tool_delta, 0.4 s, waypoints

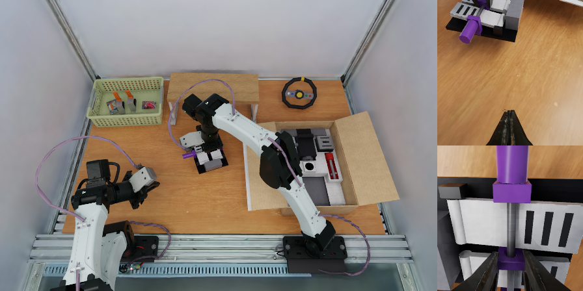R -40 861 492, -7 100 3, -33 -5 94, 20. L -204 825 335, 70 57 42, 51 1 -86, 0. Camera 961, 0 86 50, 100 0 0

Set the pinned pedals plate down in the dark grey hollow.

R457493430492502502485 L500500500500500500500
